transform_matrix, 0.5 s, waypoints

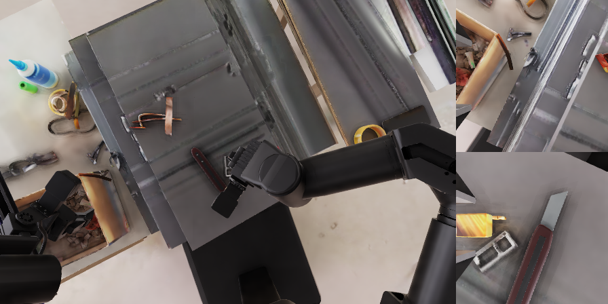R 374 -92 259, 0 0 -100, 79 61 0, 52. L 422 326 325, 11 -17 -98, -84 -55 0, 63. Camera 399 -27 1133, 2 -4 -100, -34 -94 3
right matrix: -0.609 0.793 0.003 0.374 0.793 0.609 -0.002 -0.092 -0.003 0.001 -1.000 0.259; gripper: 0.052
left matrix: 0.539 -0.835 0.112 0.422 -0.817 -0.550 -0.173 0.326 0.206 0.002 -0.978 0.325; gripper: 0.063

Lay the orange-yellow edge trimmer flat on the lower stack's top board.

right matrix: -0.609 0.793 0.002 0.374 0.793 0.609 -0.003 -0.092 -0.003 0.000 -1.000 0.246; gripper: 0.012
left matrix: 0.539 -0.835 0.112 0.422 -0.816 -0.551 -0.173 0.326 0.206 0.002 -0.978 0.325; gripper: 0.064
